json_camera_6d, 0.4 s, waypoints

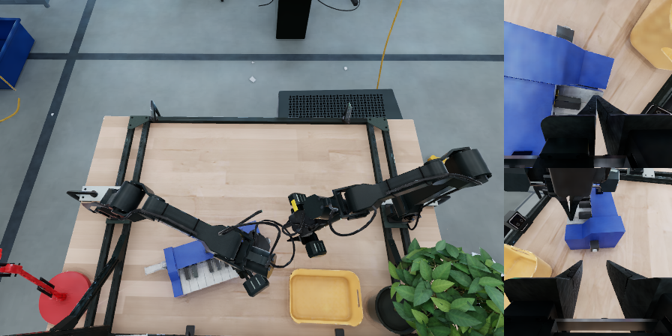R 111 196 911, -66 49 58, -26 -86 43, 36. L -13 294 902, 19 50 85, 51 69 -52, 0. Camera 1013, -2 -42 -91
{"right": {"position": [0.111, 0.196, 0.911], "rotation": [-0.707, -0.132, -0.695, -0.263, -0.863, 0.431], "gripper": 0.036}, "left": {"position": [-0.013, 0.294, 0.902], "rotation": [0.839, -0.530, 0.126, 0.512, 0.688, -0.515], "gripper": 0.000}}

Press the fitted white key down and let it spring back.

{"right": {"position": [0.111, 0.196, 0.911], "rotation": [-0.707, -0.130, -0.695, -0.264, -0.863, 0.431], "gripper": 0.036}, "left": {"position": [-0.013, 0.281, 0.875], "rotation": [0.837, -0.534, 0.122, 0.512, 0.684, -0.520], "gripper": 0.030}}
